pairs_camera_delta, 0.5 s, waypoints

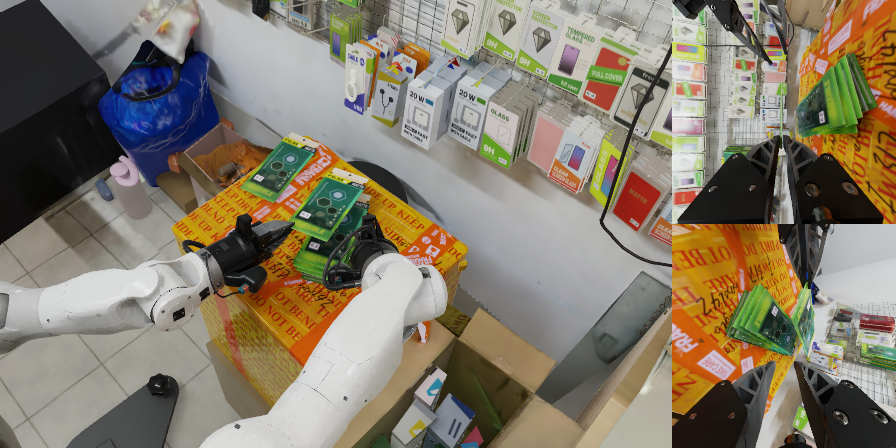R 51 37 1050, -18 -24 95, -15 -95 -26, 27. L -89 4 1089, 75 -41 52, -7 73 68, 4. Camera 959, 0 -62 -79

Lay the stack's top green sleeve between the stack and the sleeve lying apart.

R: position x=+2 y=-1 z=-3 rotation rx=+0.2 ry=-0.2 rz=+0.1 grip=-1 | L: position x=-1 y=-8 z=-11 rotation rx=+0.5 ry=+0.0 rz=+0.1 grip=-4
